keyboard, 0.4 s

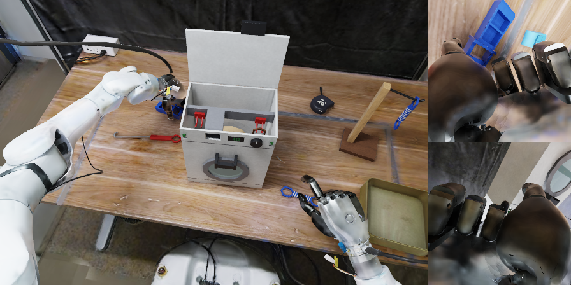R 220 686 310, -52 40 75, -6 87 -50, 37, tips 2 -134 244, 3 -179 244, 13 -140 144, 30 -147 140, 45 -146 123. L -141 853 695, -19 98 7, 42 1 91, 63, tips -47 123 241, -48 197 242, -17 145 148, 0 152 138, 18 158 127. Camera 887, 0 84 54, 100 0 0

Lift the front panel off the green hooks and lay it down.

R> z3 L> a13 r79 s27 i1 e6 l2 z3
